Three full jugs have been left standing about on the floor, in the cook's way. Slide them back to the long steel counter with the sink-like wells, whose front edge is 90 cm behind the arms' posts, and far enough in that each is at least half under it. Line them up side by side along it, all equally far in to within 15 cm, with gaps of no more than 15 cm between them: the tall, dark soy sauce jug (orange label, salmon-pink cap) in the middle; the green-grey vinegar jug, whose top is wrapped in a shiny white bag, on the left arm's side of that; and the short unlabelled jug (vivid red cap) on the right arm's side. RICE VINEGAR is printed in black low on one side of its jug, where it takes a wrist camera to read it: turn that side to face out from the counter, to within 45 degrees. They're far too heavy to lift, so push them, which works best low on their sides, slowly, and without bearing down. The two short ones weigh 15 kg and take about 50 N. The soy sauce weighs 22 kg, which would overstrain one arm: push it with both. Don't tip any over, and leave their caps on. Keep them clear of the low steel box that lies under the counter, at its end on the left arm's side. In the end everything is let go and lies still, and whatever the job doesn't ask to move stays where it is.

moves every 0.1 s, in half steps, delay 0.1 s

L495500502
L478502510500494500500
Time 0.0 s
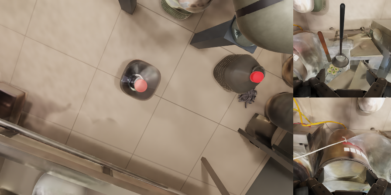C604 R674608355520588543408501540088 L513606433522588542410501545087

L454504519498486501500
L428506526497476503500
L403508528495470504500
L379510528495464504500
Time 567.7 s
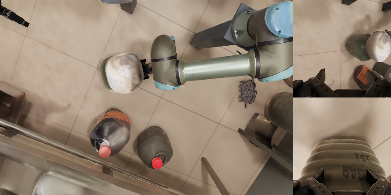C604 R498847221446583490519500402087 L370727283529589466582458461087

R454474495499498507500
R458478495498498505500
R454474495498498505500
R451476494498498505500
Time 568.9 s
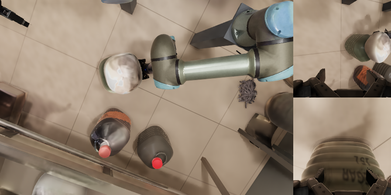C604 R497848221445583489520500402087 L370727283529589466582458461087

R509532505
R505534506
R502532504
R500536504
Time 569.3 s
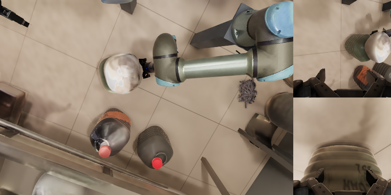C604 R499855222444582488522500402087 L370727283529589466582458461087

R501530502
R489518500
R481506497
R473494494
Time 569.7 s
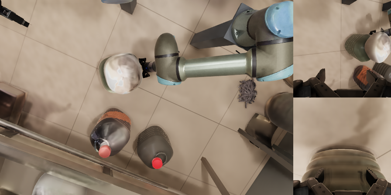C604 R498859222444582488522500402087 L370727283529589466582458461087

R469484494
R474480496
R484486498
R481486497
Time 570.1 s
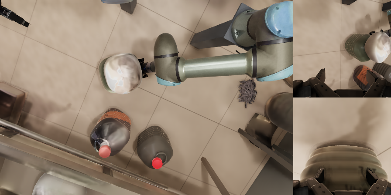C604 R495858222445582488522500402087 L370727283529589466582458461087

R479484498
R477484497
R474482496
R472482495
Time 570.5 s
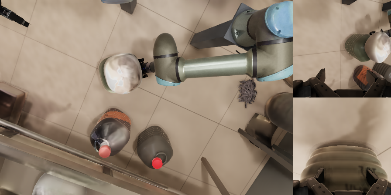C604 R495857222445583488521500402088 L370727283529589466582458461087

R469480494
R467480495499498507500
R455476494499498507500
R460478494
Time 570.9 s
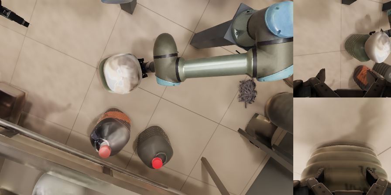C604 R494857222445583488522500402087 L370727283529589466582458461087

R455476494
R455480492
R450476492498496505500
R454480490498496505500
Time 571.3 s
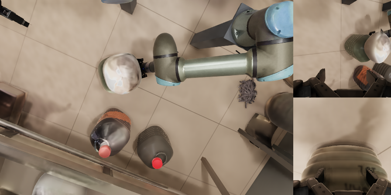C604 R494857222446583488522500402087 L370727283529589466582458461087

R500500500500500500500
R500500500
R507502501
R505502498
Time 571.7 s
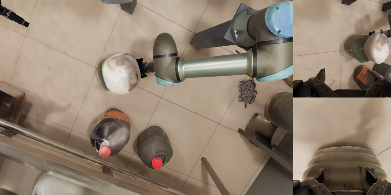C604 R493857222446583488522500402087 L370727283529589466582458461087

hold
R491492500500496504500
R479486498499494507500
R478484499498494505500
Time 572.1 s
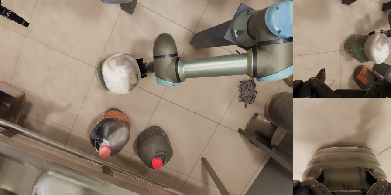C604 R492856222444582487524501403087 L370727283529589466582458461087

R484488498
R484486498
R481484497
R477484497
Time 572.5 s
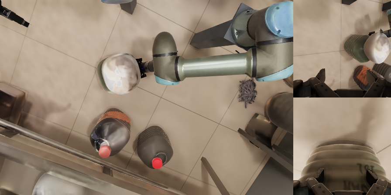C604 R492856222445582486524500403088 L370727283529589466582458461087

R474484496
R472484495
R470482496
R457478493
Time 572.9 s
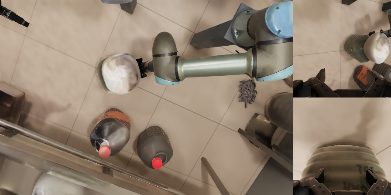C604 R492856222445583486524500403087 L370727283529589466582458461087

R462482493
R500500500500500500500
R500500500
R507502501
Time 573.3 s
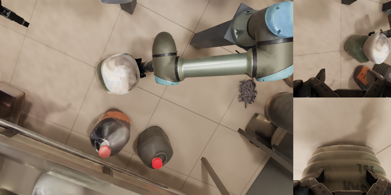C604 R491856222446583487524500403087 L370727283529589466582458461087

R504502500
R504502500
R490492498500500504500
R479484496498498505500
